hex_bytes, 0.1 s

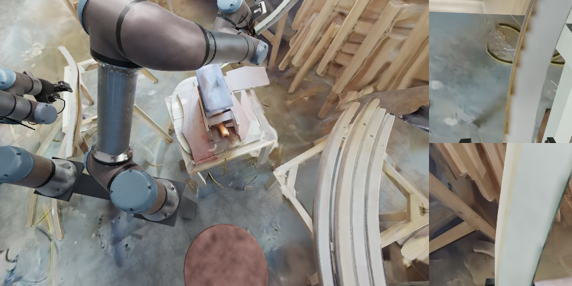R 114 668 820, 36 81 47, 20 43 -88, 26. L -825 741 611, -10 88 47, -94 7 -34, 63. Camera 1264, -9 92 38, 99 10 0

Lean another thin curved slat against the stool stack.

8E58499407E0877786FFF7F68058287F97EC818482
